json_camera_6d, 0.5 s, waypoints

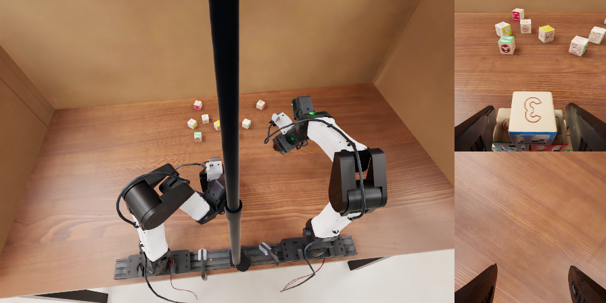R 203 -28 937, -23 22 95, 80 -51 31, 59. L -50 63 947, -10 -59 80, 99 -12 3, 59. Camera 901, -3 -55 -83
{"right": {"position": [0.203, -0.028, 0.937], "rotation": [-0.551, -0.833, 0.059, 0.803, -0.509, 0.311], "gripper": 0.059}, "left": {"position": [-0.050, 0.063, 0.947], "rotation": [-0.078, -0.797, -0.599, 0.992, -0.121, 0.032], "gripper": 0.059}}

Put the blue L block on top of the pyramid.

{"right": {"position": [0.203, -0.028, 0.937], "rotation": [-0.551, -0.832, 0.057, 0.802, -0.510, 0.311], "gripper": 0.059}, "left": {"position": [-0.054, 0.053, 0.863], "rotation": [-0.125, -0.776, -0.618, 0.985, -0.174, 0.019], "gripper": 0.060}}
